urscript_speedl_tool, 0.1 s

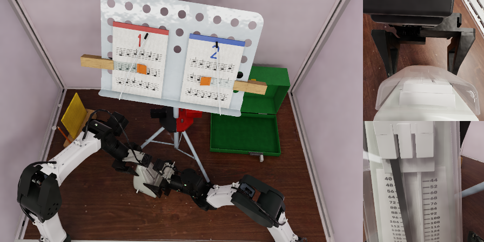R -104 1016 392, -91 17 37, 38 2 92, 89. L -145 967 402, 60 77 -22, -35 0 -94, 60. Camera 1113, 1 85 53, 100 -1 0

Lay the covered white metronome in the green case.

speedl(in_tool([-0.004, -0.015, -0.002, 0.06, 0.00, -0.01]), a=5) # right
rq_move(122) # right
speedl(in_tool([0.000, -0.014, -0.011, 0.01, 0.09, -0.08]), a=5) # left
rq_move(203) # left
